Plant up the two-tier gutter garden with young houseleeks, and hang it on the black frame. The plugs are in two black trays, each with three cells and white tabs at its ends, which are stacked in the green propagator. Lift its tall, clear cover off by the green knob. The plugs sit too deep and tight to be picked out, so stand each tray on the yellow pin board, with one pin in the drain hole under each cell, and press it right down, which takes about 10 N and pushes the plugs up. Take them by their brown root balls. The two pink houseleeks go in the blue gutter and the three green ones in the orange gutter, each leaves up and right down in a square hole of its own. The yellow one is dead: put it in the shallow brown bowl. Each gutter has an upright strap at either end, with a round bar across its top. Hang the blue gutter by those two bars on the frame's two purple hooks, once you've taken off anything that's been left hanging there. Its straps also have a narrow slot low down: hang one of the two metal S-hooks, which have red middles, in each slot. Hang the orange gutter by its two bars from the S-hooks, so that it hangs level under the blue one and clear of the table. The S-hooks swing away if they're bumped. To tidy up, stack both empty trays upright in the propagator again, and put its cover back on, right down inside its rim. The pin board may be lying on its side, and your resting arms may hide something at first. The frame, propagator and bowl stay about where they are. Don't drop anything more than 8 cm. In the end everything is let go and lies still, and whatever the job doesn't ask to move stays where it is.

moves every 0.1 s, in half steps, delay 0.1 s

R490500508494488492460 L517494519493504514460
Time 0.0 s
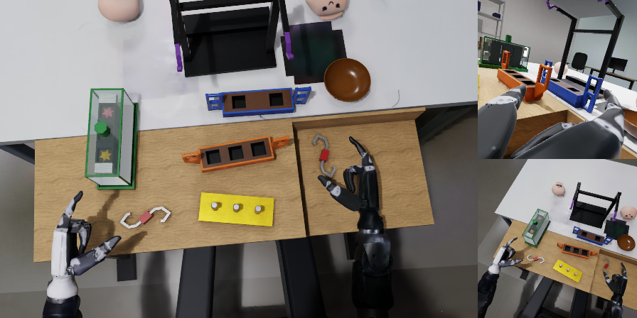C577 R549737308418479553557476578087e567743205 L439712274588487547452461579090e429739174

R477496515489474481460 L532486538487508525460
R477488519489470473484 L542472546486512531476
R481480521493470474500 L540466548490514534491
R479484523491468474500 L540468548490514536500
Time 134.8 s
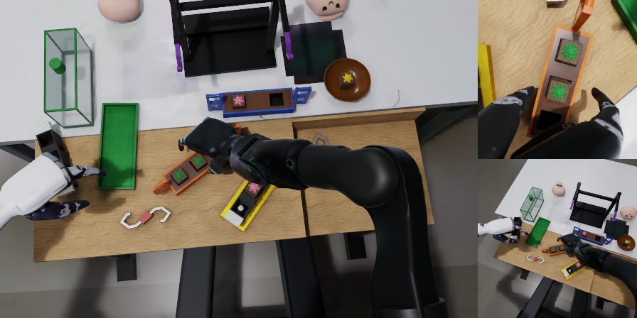C577 R478740308480596481419495559067e548657284 L436700286560580496553464577051e379682207

R536446504506494496500
R556450497510488494500
R570456495514486495500
R574458498514486495500
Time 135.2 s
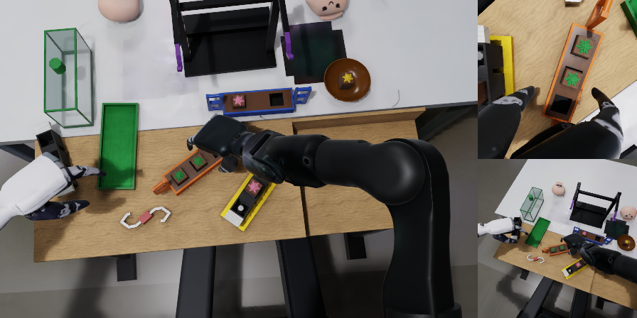C577 R485732307484598485415495553067e554648284 L436700286560580496553464577051e379682207

R570460495512488495500
R568460495512488497500
R568462493514486497500
R568464495512486497500
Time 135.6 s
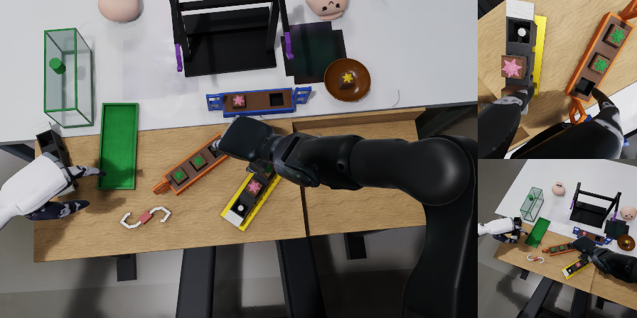C577 R499727304490599492410494543067e563639282 L436700286560580496553464577051e379682207

R540474500506494498500
R536482502508496498500
R538490494508492498500
R540494492506492498500
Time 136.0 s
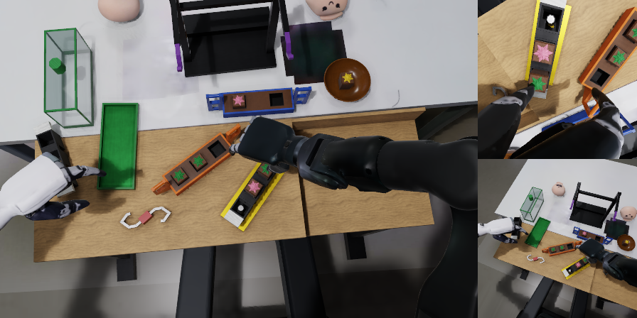C577 R508723303493600498407494535067e570633280 L436700286560580496553464577051e379682207

R530492499506496498500
R514504501
R504512500e518520505
R502518500e516526507
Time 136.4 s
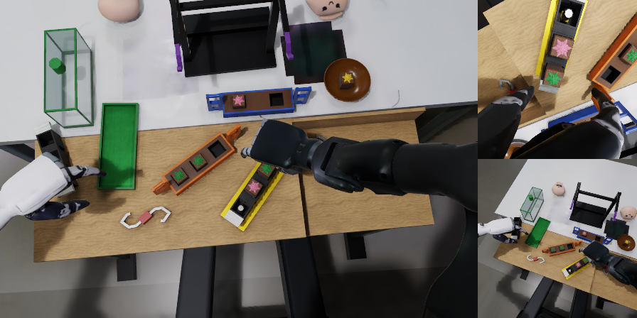C577 R513723303494600501405494532067e573632279 L436700286560580496553464577051e379682207

R506522498
R506520498
R504518500
R502518502
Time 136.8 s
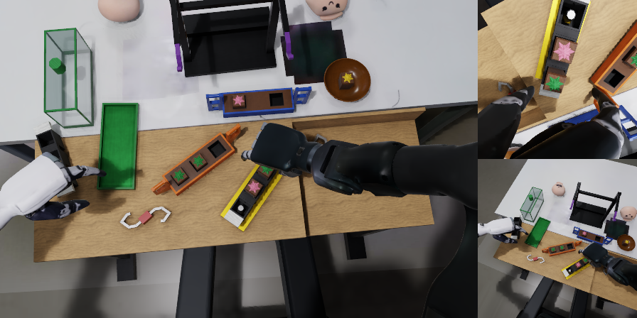C577 R513726302494600500405494532067e575635280 L436700286560580496553464577051e379682207

R502512500
R500506500
hold
hold
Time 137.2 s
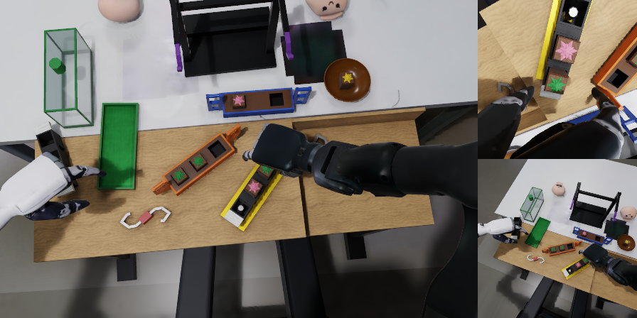C577 R514728302494600500406494532067e575637281 L436700286560580496553464577051e379682207

hold
R500514502
R500524502
R502524500
R500520498
R500518500
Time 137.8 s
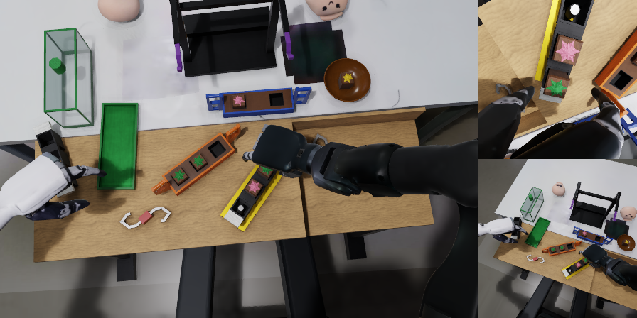C577 R514731303494600501406494532067e575640282 L436700286560580496553464577051e379682207

R500518500
R500518500
R500518500
R500518500e506522504
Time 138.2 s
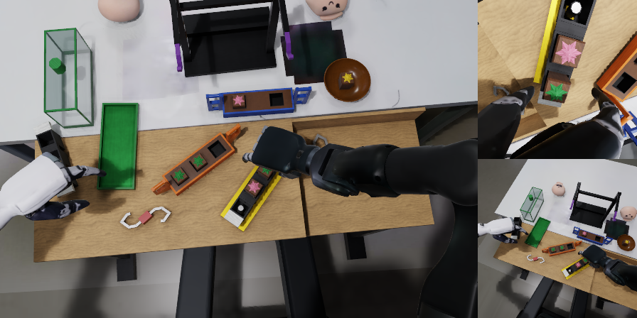C577 R513734303494600501406494532067e574642282 L436700286560580496553464577051e379682207

R500512498e508516502
R502508498
R502504500
hold
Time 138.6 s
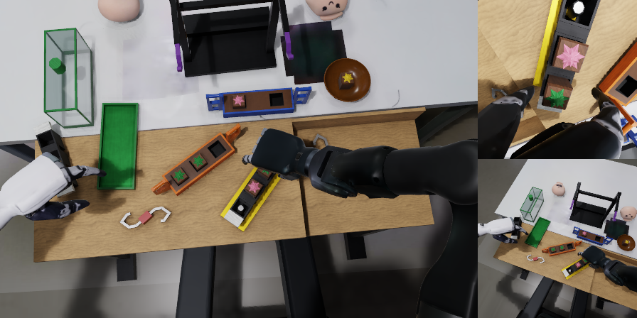C577 R513737303494600501405494532067e574645283 L436700286560580496553464577052e379682207

hold
hold
hold
R504500500500498500460
R506500500500498500460
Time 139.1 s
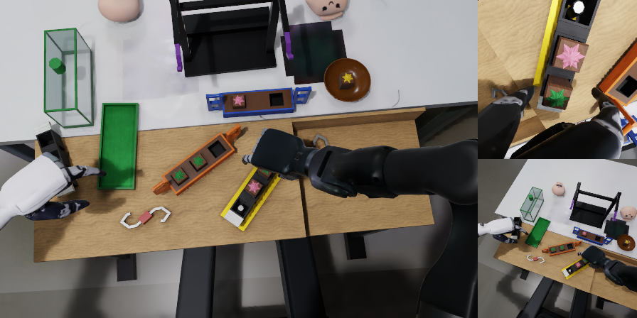C577 R513737303494600501405494532059e575645283 L436700286560580496553464577052e379682207

R506500500500500500460
R502498500500500500471
R500498500500500500477
R502500500500500500477
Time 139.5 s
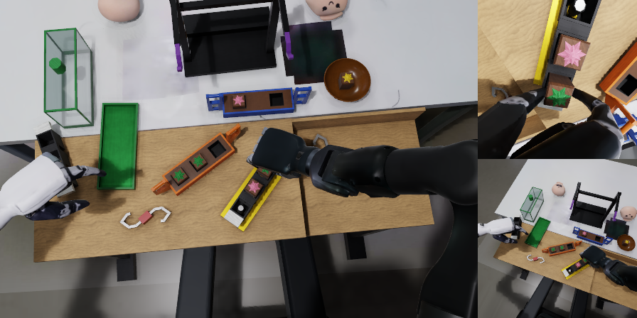C577 R514736303494600501405494531027e575645283 L436700286560580496553464577052e379682207

R502500498500500500478
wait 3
R500470500
R502442498
R477430515500512500490
R448432532502522500490
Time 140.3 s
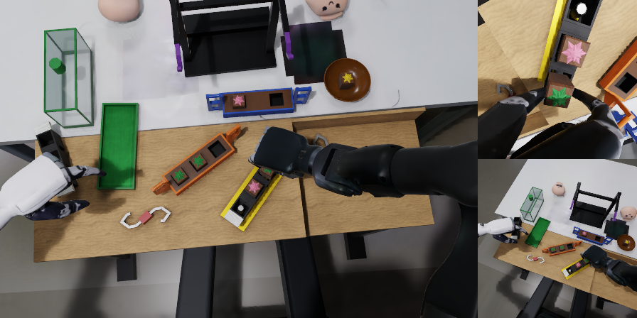C577 R514731303495600500406495533026e575641282 L436700286560580496553464577052e379682207

R430458535504518500490
R424482532502514500490
R431498527500512500490
R431508523500512498490
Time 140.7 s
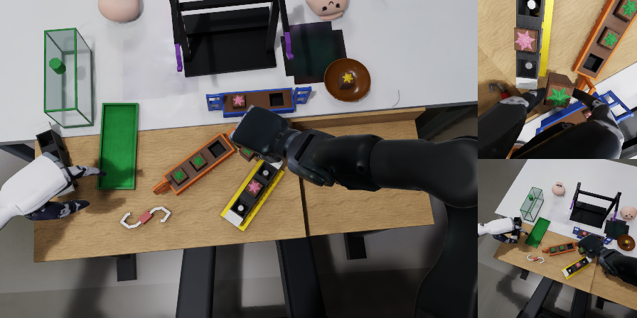C577 R503723310494600502411494546026e567637282 L436700286560580496553464577052e379682207

R429514525500514498490e416514504
R431516521498514500490e414512500
R445532509500508500490
R464542502502504500490
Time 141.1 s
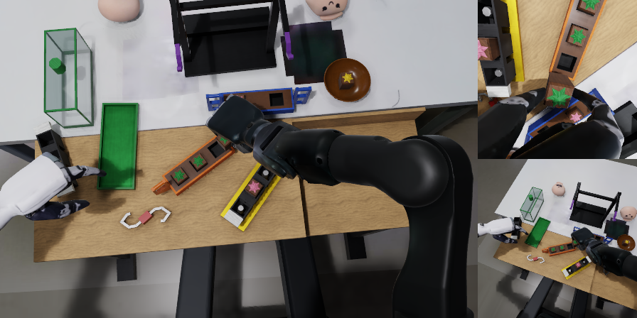C577 R491725316494600502417494555026e555640283 L436700286560580496553464577052e379682207

R482550497
R490546498496504500490e460522498
R494526498e462502494
R488514495
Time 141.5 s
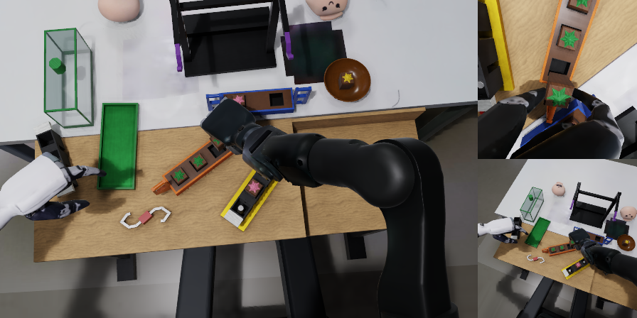C577 R490733317495600502419495559026e548645283 L436700286560580496553464577052e379682207

R482510497
R492516498
R496518496e480508497
R498520498e480508497
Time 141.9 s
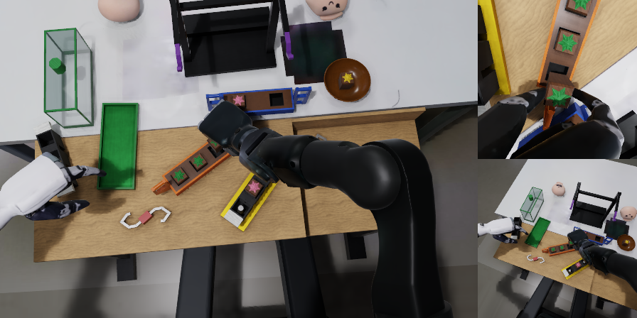C577 R488736317494600502419494558026e545646283 L436700286560580496553464577052e379682207

R494516498
R490512498
R494510496
R496506496
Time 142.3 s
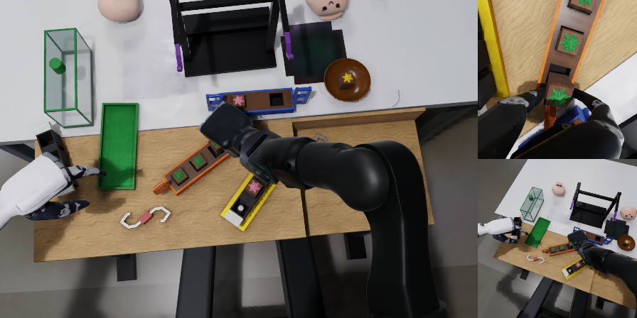C577 R488738317495600503419494558026e543647282 L436700286560580496553464577052e379682207

R496502498
hold
hold
hold
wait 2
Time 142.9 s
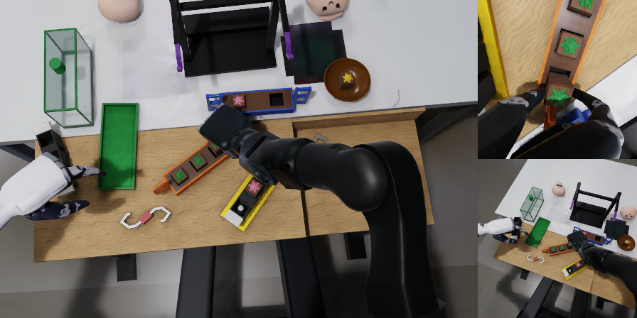C577 R488739317495600502418494558026e543648282 L436700286560580496553464577052e379682207

R500506500500502498490
R500512500
R498512498
R498510498
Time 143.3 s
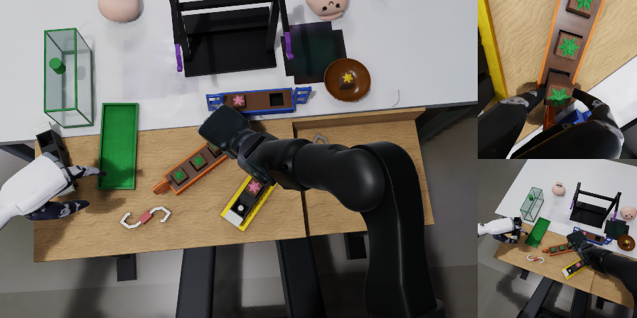C577 R487740316495600502419495558026e542649282 L436700286560580496553464577052e379682207

R500508500
R502508500
R502506500
R502510500
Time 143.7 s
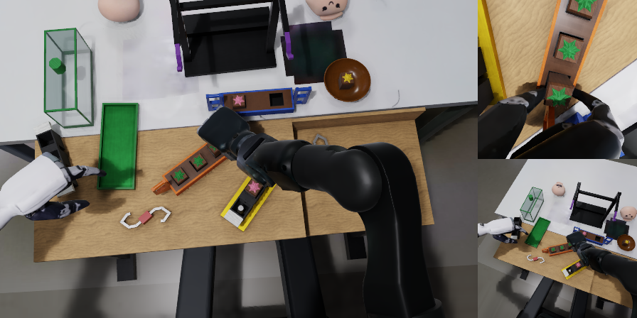C577 R487741316495600502419495558026e542650283 L436700286560580496553464577052e379682207

R502516500
R502516500
R502510498
hold
